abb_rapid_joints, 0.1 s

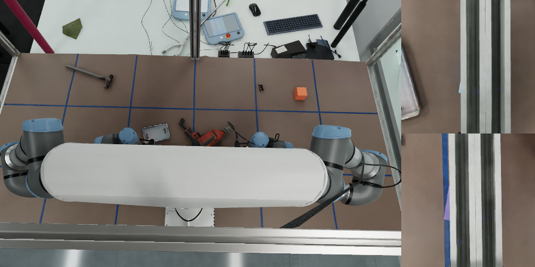R joints 22 -92 128 -83 104 -14, 254 -316 98, 0 0 -100, 100 -1 0, 43. L joints -21 -95 -126 -94 -104 16, 261 282 99, 0 0 -100, -100 2 0, 44. Camera -187 -30 1598, 36 -1 -93, 1 -100 2
T_ROB_R: MoveAbsJ [21.7,-91.9,128.1,-82.9,104.3,-14.2], vmax, fine, tool0;
T_ROB_R: g_MoveTo 43.4;
T_ROB_L: MoveAbsJ [-21.1,-95.2,-126.0,-93.7,-104.2,15.5], vmax, fine, tool0;
T_ROB_L: g_MoveTo 43.6;

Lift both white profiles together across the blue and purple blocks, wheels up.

T_ROB_R: MoveAbsJ [21.1,-92.3,128.5,-82.7,103.9,-13.8], vmax, fine, tool0;
T_ROB_R: g_MoveTo 3.7;
T_ROB_L: MoveAbsJ [-20.6,-94.7,-126.2,-94.1,-103.8,15.1], vmax, fine, tool0;
T_ROB_L: g_MoveTo 3.5;
